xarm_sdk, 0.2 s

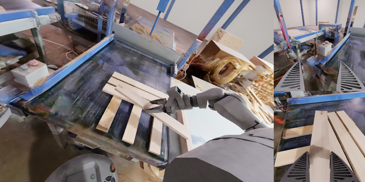R 334 -397 108, 45 41 -79, 66 -75 -1, 69. L 350 253 194, 93 -2 -38, -2 -100 0, 119. Base. Head -29 51. Camera 68 -4 613, 54 -48 -69, -35 -87 33
right.set_servo_cartesian([333.9, -397.0, 108.5, -179.2, -37.7, 40.7])
right.set_gripper_position(486)
left.set_servo_cartesian([350.0, 252.7, 194.5, 179.5, -67.8, -0.7])
left.set_gripper_position(842)
base.move(0.0, 0.0, 0.0)
head.move(-28.7, 50.8)

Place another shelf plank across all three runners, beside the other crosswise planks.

right.set_servo_cartesian([351.3, -373.9, 107.9, -179.2, -37.6, 46.4])
right.set_gripper_position(197)
left.set_servo_cartesian([349.9, 252.7, 194.2, 179.5, -67.8, -0.7])
head.move(-28.7, 50.7)
